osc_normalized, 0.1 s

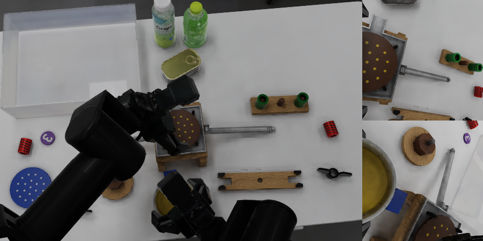R 377 31 60, 49 42 -76, 65 -76 0, 99. L 532 12 119, 17 -50 -85, -95 -32 0, 107. Camera 217 14 1034, 33 -1 -94, -3 -100 0

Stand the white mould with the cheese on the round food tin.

[-0.002, 0.002, 0.039, 0.000, 0.000, 0.000, -1.00, 0.008, -0.015, -0.045, 0.000, 0.000, 0.000, -1.00]
